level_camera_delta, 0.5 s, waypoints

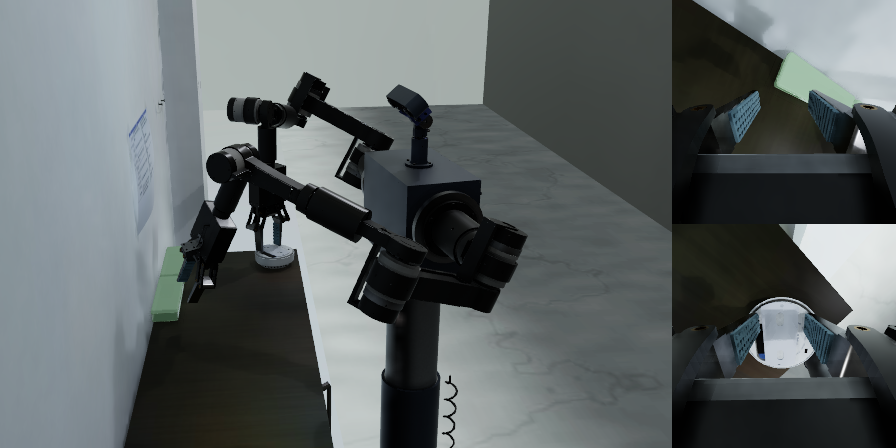R -175 744 1889, -2 100 1, 69 1 72, 52. L -321 715 1552, -41 89 18, -46 -38 80, 57. Base. Head 0 40. Camera 793, 0 34 94, 100 0 0

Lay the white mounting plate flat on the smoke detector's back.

R502461508501500499533 L500500500500500500502 B500500500 E500500
